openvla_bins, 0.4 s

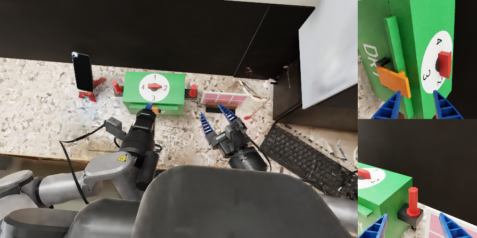R 105 -22 758, -46 -79 41, 88 -46 12, 59. L -90 -29 775, 12 -61 78, 9 -78 -62, 37. Camera 914, 0 -26 -97

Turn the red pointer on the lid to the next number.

128 128 128 128 128 128 149 126 116 117 98 139 170 0
